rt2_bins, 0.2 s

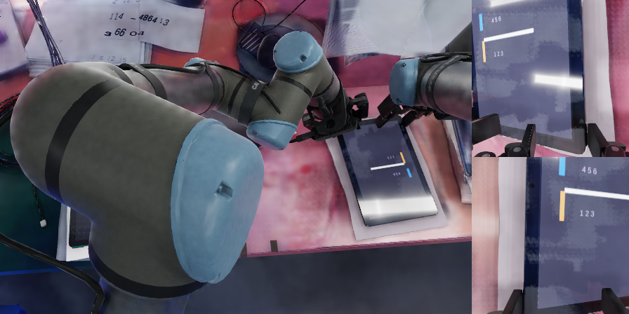R 512 -355 34, -8 32 -95, -22 92 33, 74. L 499 -245 38, 3 -47 -88, -8 88 -47, 52. Camera 19 11 826, 46 -1 -89, -2 -100 0

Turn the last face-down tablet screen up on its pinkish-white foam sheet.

0 128 128 127 128 128 128 41 128 128 126 128 128 128 106
